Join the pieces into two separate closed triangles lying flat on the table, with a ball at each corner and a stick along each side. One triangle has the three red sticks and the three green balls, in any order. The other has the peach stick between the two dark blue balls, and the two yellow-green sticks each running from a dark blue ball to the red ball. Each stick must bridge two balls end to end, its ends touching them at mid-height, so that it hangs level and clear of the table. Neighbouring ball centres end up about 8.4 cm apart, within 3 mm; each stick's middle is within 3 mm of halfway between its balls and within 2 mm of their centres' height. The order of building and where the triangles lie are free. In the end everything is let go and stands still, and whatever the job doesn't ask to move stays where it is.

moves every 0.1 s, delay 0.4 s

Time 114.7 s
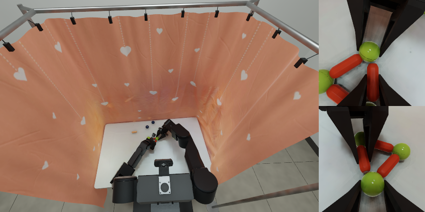C551 R494807398436559451437495577033e546730369 L491808389543576548580492441017e420781306

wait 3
L499500499
L498500497
L498500496
L498500495
L499500494
L500500493
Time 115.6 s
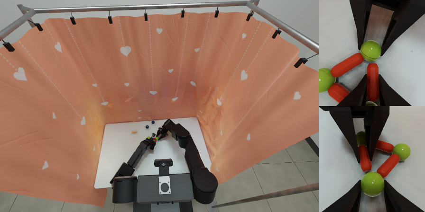C551 R494807398436559451437495577033e546730369 L490808389543576548580492441017e419781306

L500501493
L501501494
L500500495
L500499497
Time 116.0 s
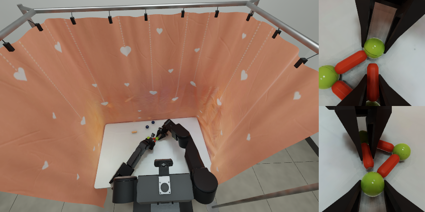C551 R494807398436559451437495577033e546730369 L488808389542577549581493441017e418780306

L501500498
L503499498
L504498499
L505498500
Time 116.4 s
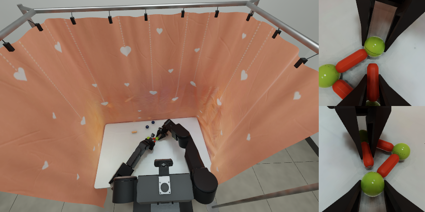C551 R494807398436559451437495577033e546730369 L488808389542577549581494441017e418780305

L505498500
L505498500
L504498501
L504498501
L504498500
L503499500
hold
L502499500
L502498500
L504498501
L506498503
L506498503
L503499502
L502498502
L501498502
L502498502
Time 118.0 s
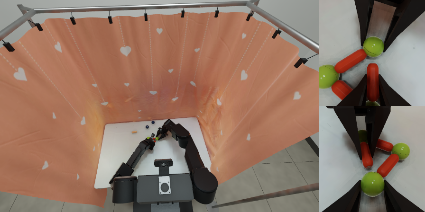C551 R494807398436559451437495577033e546730369 L489808388542577548580493441017e418780305

L502498502
L501498502
L501498502
L501498502
L501498501
L501498501
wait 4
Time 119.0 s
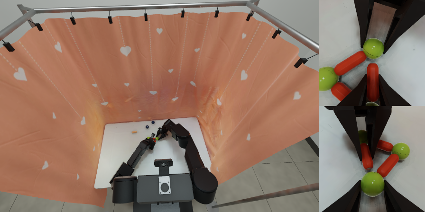C551 R494807398436559451437495577033e546730369 L489808389542577548581492441017e419780306

hold
L501498499
L502498501
L503499503
L504499504
L504501504
L503502503
L502501502
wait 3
